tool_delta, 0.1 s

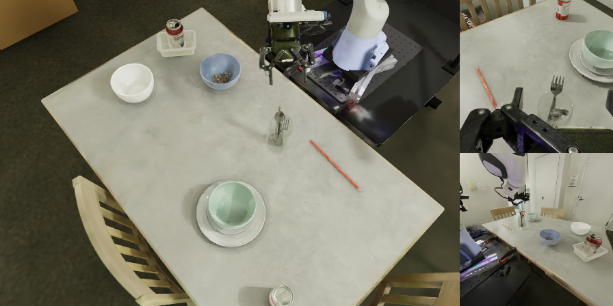R 160 733 608, 8 58 -81, -100 1 -9, 88. Camera 994, 0 88 47, 100 0 0

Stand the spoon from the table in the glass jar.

R500500500500500500499
